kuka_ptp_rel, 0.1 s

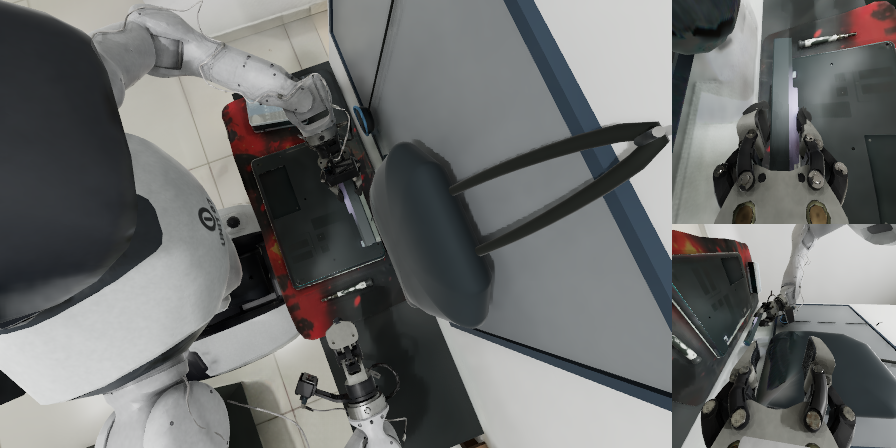R joints -59 -4 22 -100 -108 42 -68, 241 -217 226, 0 100 0, 0 0 100, 61. L joints 58 -47 -40 -96 75 -44 -4, 375 51 109, 13 -83 -54, -97 -1 -23, 36. Camera 266 -138 967, 6 15 -99, 94 -35 0

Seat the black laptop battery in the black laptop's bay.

R: GRIP(62.1)
L: PTP_REL {A1 -1.58, A2 0.01, A3 2.57, A4 1.85, A5 0.63, A6 1.81, A7 2.67}
L: GRIP(0.0)
